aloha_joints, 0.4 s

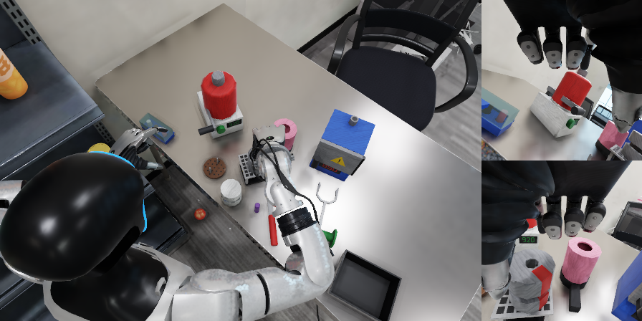R joints -49 -53 25 -12 -36 13 46, 352 -132 130, -6 26 -96, -98 -20 1, 70, tips 0 -59 140, 0 -154 135, 15 -88 86, 26 -92 78, 38 -100 70. L joints -19 87 -39 -40 -12 16 48, 287 99 137, 33 -79 -52, 91 12 39, 71, tips -4 61 132, -4 156 130, 11 95 81, 26 99 78, 41 102 69. Camera 1 -184 781, 43 13 -89, 28 -96 0
[-0.337, 1.516, -0.677, -0.701, -0.204, 0.284, 0.841, 0.78, -0.004, 0.061, 0.132, -0.004, 0.156, 0.130, 0.011, 0.095, 0.081, 0.026, 0.099, 0.078, 0.041, 0.102, 0.069, -0.861, -0.920, 0.442, -0.212, -0.636, 0.225, 0.795, 0.79, 0.000, -0.059, 0.140, 0.000, -0.154, 0.135, 0.015, -0.088, 0.086, 0.026, -0.092, 0.078, 0.038, -0.100, 0.070]

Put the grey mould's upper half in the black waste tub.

[-0.337, 1.516, -0.677, -0.701, -0.204, 0.284, 0.841, 0.81, -0.004, 0.061, 0.132, -0.004, 0.156, 0.130, 0.011, 0.095, 0.081, 0.026, 0.099, 0.078, 0.041, 0.102, 0.069, -0.833, -0.913, 0.461, -0.190, -0.647, 0.203, 0.744, 0.82, 0.001, -0.059, 0.140, 0.000, -0.154, 0.135, 0.015, -0.088, 0.086, 0.026, -0.092, 0.078, 0.038, -0.100, 0.070]
